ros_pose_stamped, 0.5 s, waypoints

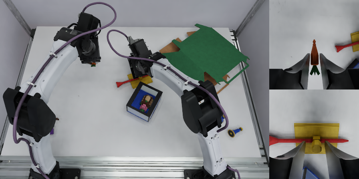R 461 -27 51, 48 20 -86, 36 -93 -1, 41. L 454 169 159, 47 3 -88, 7 -100 0, 16. Camera 1 -7 860, 42 0 -91, 1 -100 0
right_pose: {position: {x: 0.4607, y: -0.0274, z: 0.0513}, orientation: {x: -0.948, y: -0.174, z: -0.262, w: 0.056}}
right_gripper: {position: 0.0412}
left_pose: {position: {x: 0.4545, y: 0.1694, z: 0.1591}, orientation: {x: -0.970, y: -0.033, z: -0.242, w: 0.006}}
left_gripper: {position: 0.0156}

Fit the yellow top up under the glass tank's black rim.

right_pose: {position: {x: 0.4603, y: -0.0298, z: 0.0472}, orientation: {x: -0.949, y: -0.176, z: -0.258, w: 0.053}}
right_gripper: {position: 0.0422}
left_pose: {position: {x: 0.4545, y: 0.1694, z: 0.1589}, orientation: {x: -0.970, y: -0.034, z: -0.242, w: 0.006}}
left_gripper: {position: 0.0000}
